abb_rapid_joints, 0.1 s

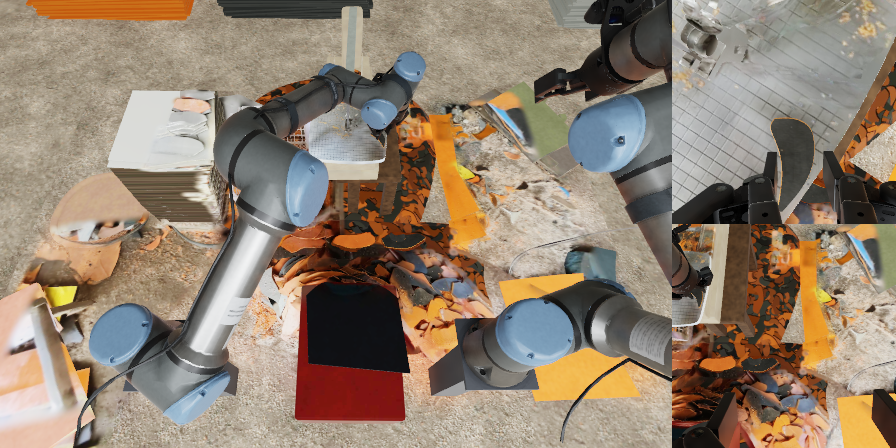R joints -72 -54 -112 -76 82 14, 376 -438 430, 48 2 -88, 3 -100 0, 88. L joints -124 -148 -50 -65 103 -64, 668 -162 24, 21 12 -97, 50 -87 0, 34. Camera -171 -28 936, 49 1 -87, 0 -100 -2
T_ROB_R: MoveAbsJ [-71.7,-53.9,-111.7,-76.4,82.3,13.9], vmax, fine, tool0;
T_ROB_R: g_MoveTo 87.6;
T_ROB_L: MoveAbsJ [-124.4,-148.3,-50.3,-65.3,102.9,-64.4], vmax, fine, tool0;
T_ROB_L: g_MoveTo 33.6;

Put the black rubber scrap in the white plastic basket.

T_ROB_L: MoveAbsJ [-124.1,-148.8,-50.6,-64.6,103.0,-64.2], vmax, fine, tool0;
